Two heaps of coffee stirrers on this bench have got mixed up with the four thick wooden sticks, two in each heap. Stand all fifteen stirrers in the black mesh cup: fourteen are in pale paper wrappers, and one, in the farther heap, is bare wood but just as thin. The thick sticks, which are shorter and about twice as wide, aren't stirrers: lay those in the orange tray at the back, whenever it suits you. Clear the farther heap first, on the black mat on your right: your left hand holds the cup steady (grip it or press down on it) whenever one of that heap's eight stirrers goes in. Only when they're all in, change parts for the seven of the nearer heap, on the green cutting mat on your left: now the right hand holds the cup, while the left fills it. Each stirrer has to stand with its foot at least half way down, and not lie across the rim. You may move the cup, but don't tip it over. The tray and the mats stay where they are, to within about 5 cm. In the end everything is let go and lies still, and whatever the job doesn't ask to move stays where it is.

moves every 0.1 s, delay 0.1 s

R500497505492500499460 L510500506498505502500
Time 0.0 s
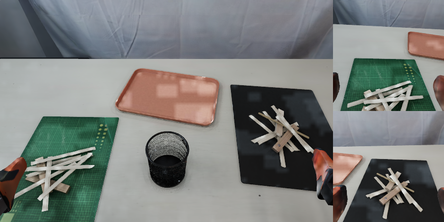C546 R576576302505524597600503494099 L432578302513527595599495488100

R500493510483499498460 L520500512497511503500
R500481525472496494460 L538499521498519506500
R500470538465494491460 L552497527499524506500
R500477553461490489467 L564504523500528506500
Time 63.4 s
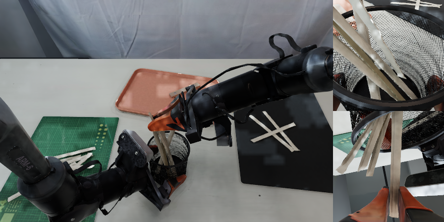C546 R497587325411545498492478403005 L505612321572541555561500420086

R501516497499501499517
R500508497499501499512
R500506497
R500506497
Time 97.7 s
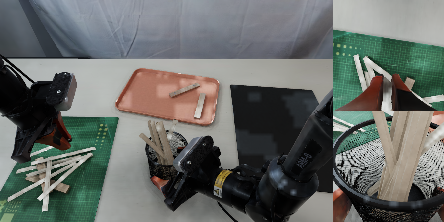C546 R503613321432545558565501576087 L453593320532595503507501400006

L532475507528489510495
L538470513535485506495
L543465515536483494495
L546462516535483483495
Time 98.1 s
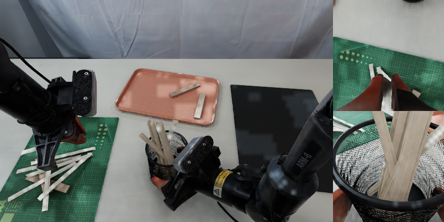C546 R503613321432545558565501576087 L465585320520591536517533407006

L549460515530485472495
L553458513525487464495
L555457511517491458495
L557456508510494454495
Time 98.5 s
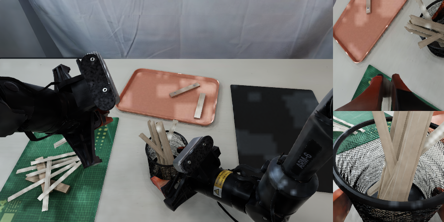C546 R503613321432545558565501576087 L479574325536567565546547425006

L558456505501499453495
L559457502494502453495
L553466502490506460495
L543476502487507470495
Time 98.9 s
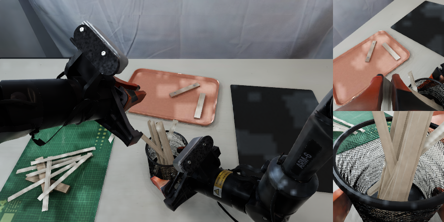C546 R503613321432545558565501576087 L496562326562544565566517427006

L544480501482510470495
L537507499483511477495
L530531498485511482495
L518547498492506490495
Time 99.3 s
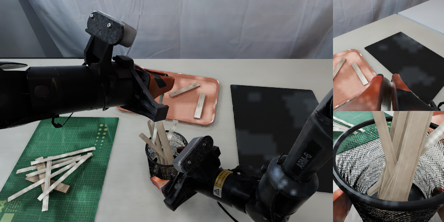C546 R503613321432545558565501576087 L506562327577536553560487421006

L509552498498503495495
L505546498502501497495
L504540497503501498495
L505533496503501498495
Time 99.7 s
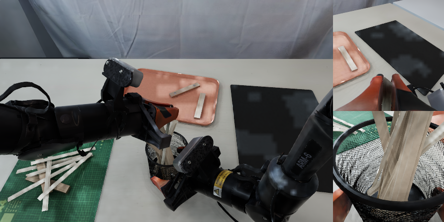C546 R503613321432545558565501576087 L507580327578537551560483422006

L505529495503501498495
L505517496503502498517
L506506497502502497517
L501487494501502497512
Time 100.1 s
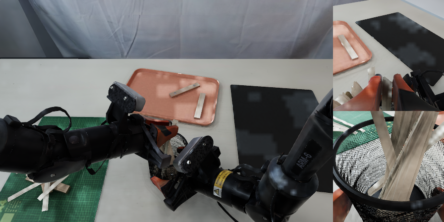C546 R503613321432545558565501576087 L506588326577537551560484421021

L496474491500502497500
L479469488493494498500
L463471487486487498500
L451490492477476498500
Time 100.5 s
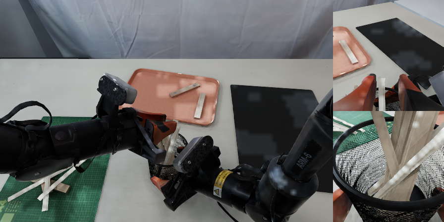C546 R503613321432545558565501576087 L501579323575538554564479426021

L446506497471469496500
L445517500468465495500
L446519502468463492500
L445519502468460490500
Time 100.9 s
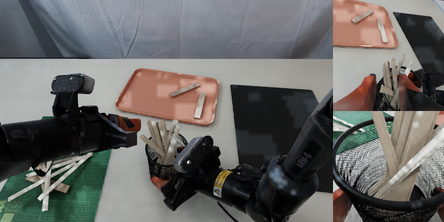C546 R503613321432545558565501576087 L482582323554555564584459465021

L444519502468457489500
L445519501468454489500
L447517502469452489500
L450514503471451489500
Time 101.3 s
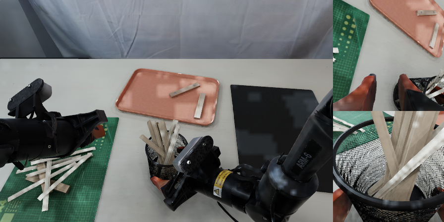C546 R503613321432545558565501576087 L463589323528575560581448528021

L451513503473451490500
L454515502472450490500
L455516502472449490500
L456516502472449491500
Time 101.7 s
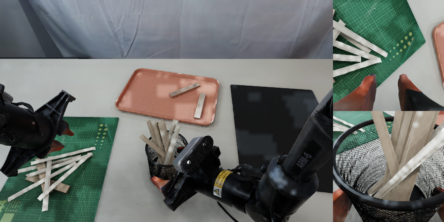C546 R503613321432545558565501576087 L447593324506590544545459579021

L457516501472448491500
L461515500474451492500
L465514500476455492500
L471512500480462494500
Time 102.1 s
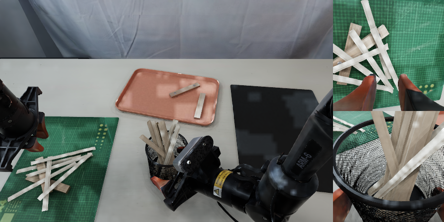C546 R503613321432545558565501576087 L433598324498599516490484598021

L475510500483467495500
L485507501489479497500
L493504501494489498500
L498502502498496500500
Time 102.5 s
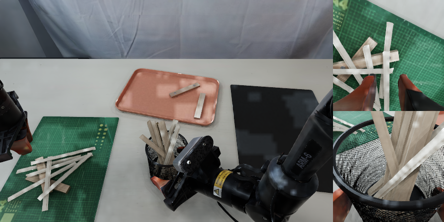C546 R503613321432545558565501576087 L427600324500600501463499593021

L499502502
L499502502
L499502502
L499501502
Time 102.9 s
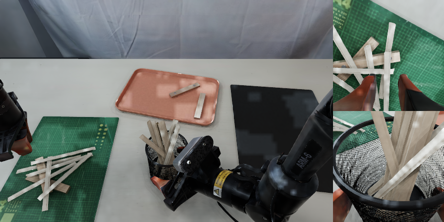C546 R503613321432545558565501576087 L427600324500600501462499592021

L499501502
hold
hold
hold
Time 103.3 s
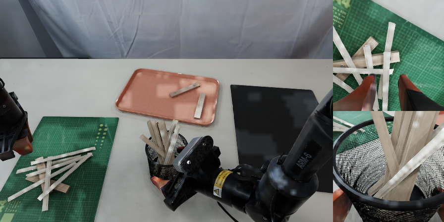C546 R503613321432545558565501576087 L427601324500600500461500592021

hold
L501516501501501500500
L503532501
L503541501
L503541501
L502530501
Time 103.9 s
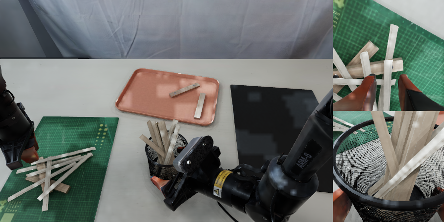C546 R503613321432545558565501576087 L427611324500600500462500592021

L502520501
L502512500
L502509499
L502506498
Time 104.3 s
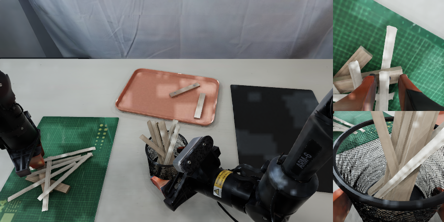C546 R503613321432545558565501576087 L427616324500600501462499592021

L502505498
L502505498500502500479
L502506498500503500479
L501505498500502500492
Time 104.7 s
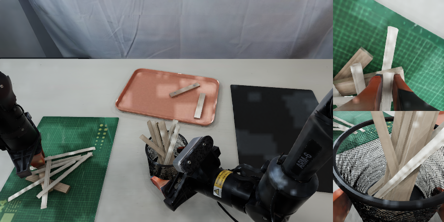C546 R503613321432545558565501576087 L427616324500600501462499592006

L501504497
L500503497499500499500
L500502497499499499495
L499497497
L500494497
L502483499499506504496
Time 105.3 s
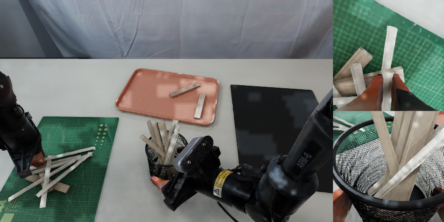C546 R503613321432545558565501576087 L427617325500600501462499593006

L503473500500512507496
L506457503500520514496
L507446504500525520496
L506442504501526524496
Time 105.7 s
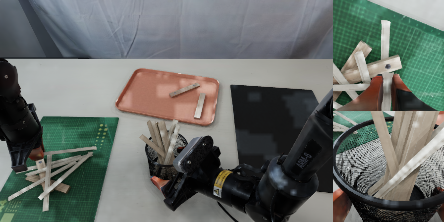C546 R503613321432545558565501576087 L430606326488599502481496598006

L505442502501524525496
L501460500501514518496
L498477499501506510496
L497489499501501504496
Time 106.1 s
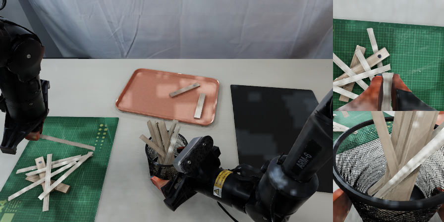C546 R503613321432545558565501576087 L432594327469595507503494600006

L497493499
L498494499
L498494499
L499495499
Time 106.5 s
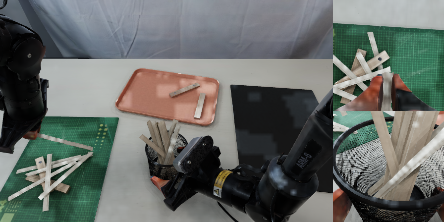C546 R503613321432545558565501576087 L431593327468594507503494600006

L499496500
hold
hold
hold
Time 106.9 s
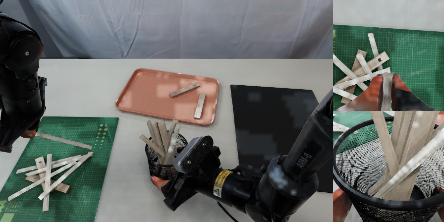C546 R503613321432545558565501576087 L431592327467594507503493600006

hold
L510495501506512501496
L521490501512524503496
L534484503520538504496
L542481505524547504496
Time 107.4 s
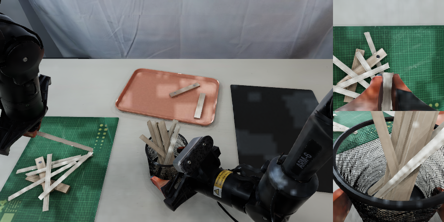C546 R503613321432545558565501576087 L436588326467592523522484596006

L548478506527551503496
L552476506528552502496
L557473505528552502496
L560472504527552502496
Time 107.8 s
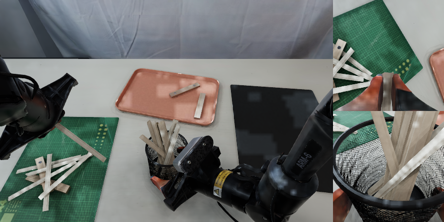C546 R503613321432545558565501576087 L451580327490577563569460561006

L565469502526552502496
L568469500526552503496
L572467498526551505496
L574467496525550506496
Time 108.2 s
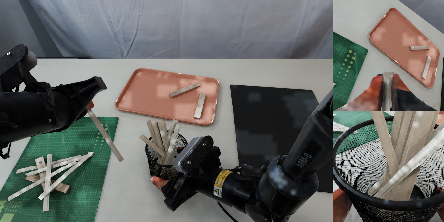C546 R503613321432545558565501576087 L471569329528556578588452502006

L575466494523550507496
L576467494521549508495
L574477495520548510496
L571486494520548512496
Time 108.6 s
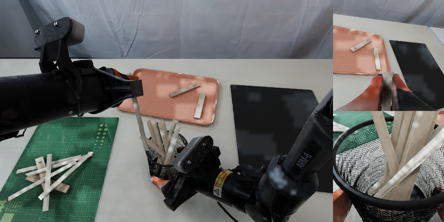C546 R503613321432545558565501576087 L495558328564541565577467445006

L549512495514535509496
L529533496507522504496
L512549498504510503496
L505555500502503500496
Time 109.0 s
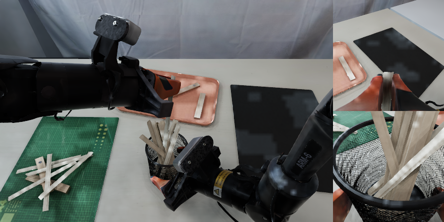C546 R503613321432545558565501576087 L508565326578541548558482420006

L501553500
L500548499
L501539498502500498496
L502534497502499498496
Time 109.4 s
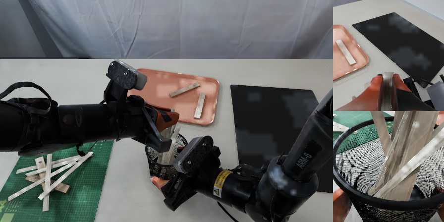C546 R503613321432545558565501576087 L507583326577542547558484420006

L502520498502499498517
L501509500502499498517
L501501501501499498512
hold
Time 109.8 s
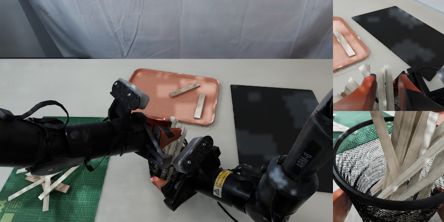C546 R503613321432545558565501576087 L507587325577542548558485420021

hold
hold
L496490497500500498500
L491479493499501498500
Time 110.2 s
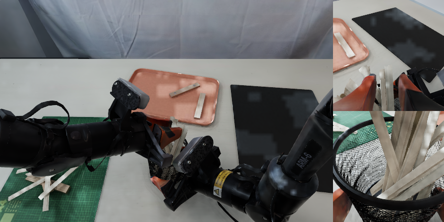C546 R503613321432545558565501576087 L507587325577541549558485420021

L476468488502497503500
L461463486505494509500
L443476487507488518500
L432490488507484523500
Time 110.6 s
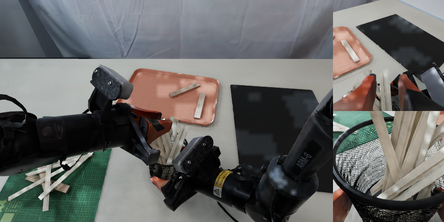C546 R503613321432545558565501576087 L498575321573542554562492422021

L420501488504482528500
L414505486500481530500
L410506485490480527500
L409506483483480523500
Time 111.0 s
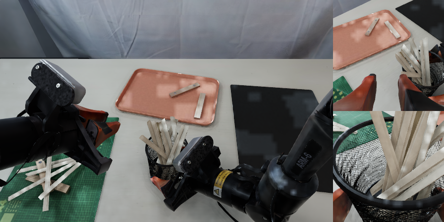C546 R503613321432545558565501576087 L471574317544558569576517437021

L416515480471480517500
L424521478464480512500
L451544482460487511500
L476563486458493510500
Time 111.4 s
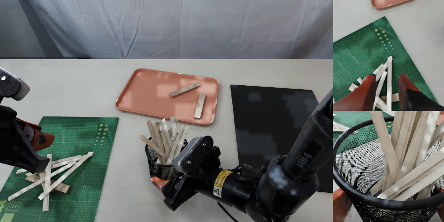C546 R503613321432545558565501576087 L445581312517584551587512451021

L493565491463498508500
L497554494470499507500
L498529497483499504500
L498511499492499502500
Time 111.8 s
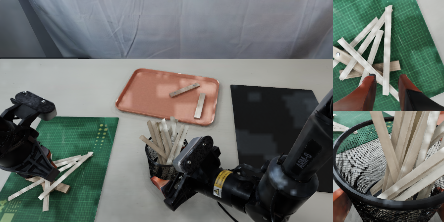C546 R503613321432545558565501576087 L444601310509598517586501450021

L499502499497499501500
L498500498
L498500498
L498499498
L498499499
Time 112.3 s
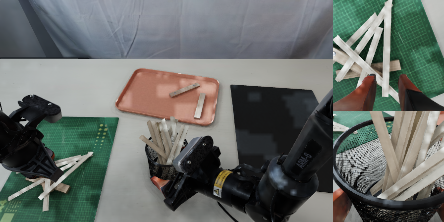C546 R503613321432545558565501576087 L444601310508598517586501450021

L499500499
hold
hold
hold
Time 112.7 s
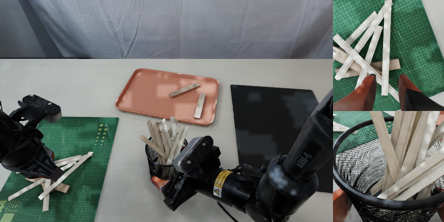C546 R503613321432545558565501576087 L444601310508599515587500451021

hold
L502515504501501500500
L505531508501502500500
L505540509
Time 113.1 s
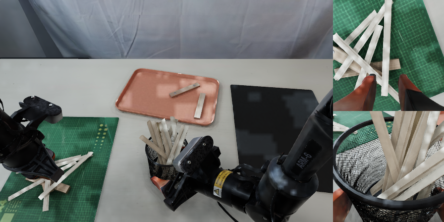C546 R503613321432545558565501576087 L444605310507599514587500451021

L506540510502502499500
L505529507503502499500
L505520505503501499500
L504512503
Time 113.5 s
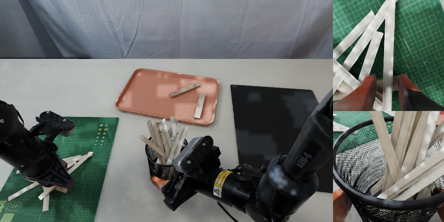C546 R503613321432545558565501576087 L444615313507599514587501450021

L503508502
L503505501
L502504500
L502504499501501499479
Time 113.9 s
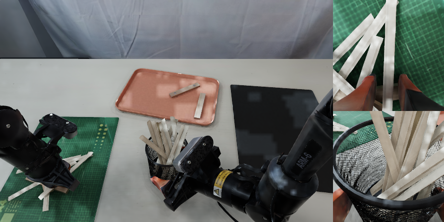C546 R503613321432545558565501576087 L445617314507599515587501450021

L502504499501501499479
L501503499500501499492
hold
L500501499500500500496
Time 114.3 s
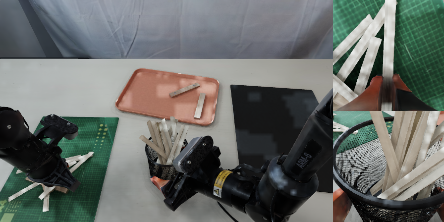C546 R503613321432545558565501576087 L445618314508598515586501450006

L500499500499500500496
L499496500
L499492499
L501482501498500501496
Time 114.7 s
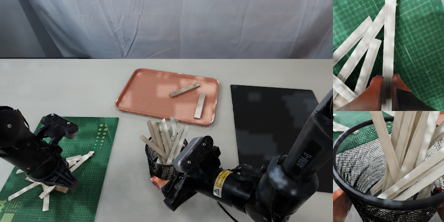C546 R503613321432545558565501576087 L445617314508599515586500450006

L502472504497500501496
L503457508494500504496
L503448508491501507496
L503444507490501511496
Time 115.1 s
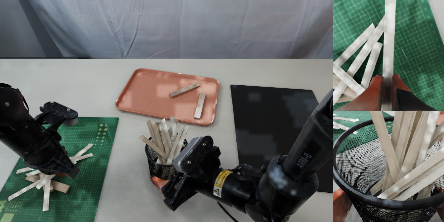C546 R503613321432545558565501576087 L447606317506599508587499450006

L502445505489500513496
L500464501492500510496
L498483498495500506496
L497496496497500503496
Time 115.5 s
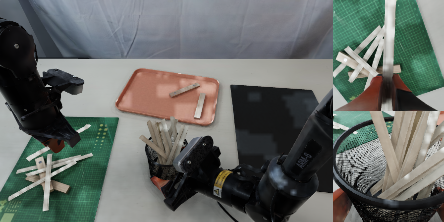C546 R503613321432545558565501576087 L447593318495600499586504450006

L499499498
hold
hold
hold
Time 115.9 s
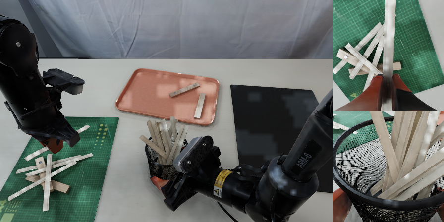C546 R503613321432545558565501576087 L447593318495600499586504450006

hold
hold
hold
L510494501501489494496
L520489501502478488496
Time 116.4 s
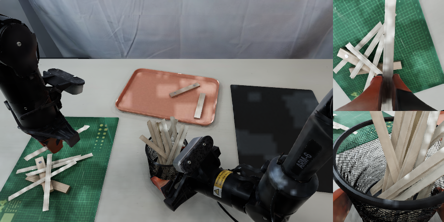C546 R503613321432545558565501576087 L447592318494600499587504451006

L532481502500464481496
L541476502499456475496
L546472503496452473496
L547470502492451472496
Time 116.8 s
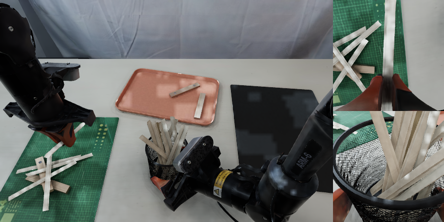C546 R503613321432545558565501576087 L459587318516599500598484491006

L548469504488451471496
L548468504485452471496
L549467504480454471496
L549466505477455472496
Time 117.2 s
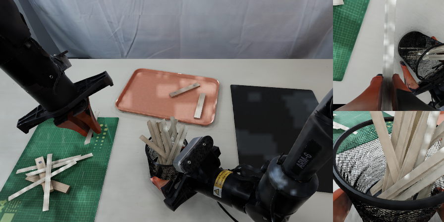C546 R503613321432545558565501576087 L474579318543590499581462545006

L549466506473458472496
L548468506469460473496
L548469506465462474496
L548469506463464475496
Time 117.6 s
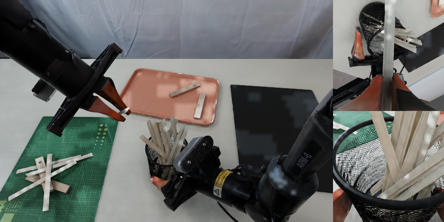C546 R503613321432545558565501576087 L488569319567574497540468586006

L549473506460467476496
L549477507458470476496
L539504508465477480496
L529528508474483485496
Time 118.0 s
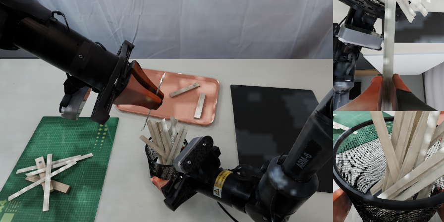C546 R503613321432545558565501576087 L504563320584554493505505600006

L515547506486490492496
L506555505494494496496
L501550503500497498496
L499545502502498499496
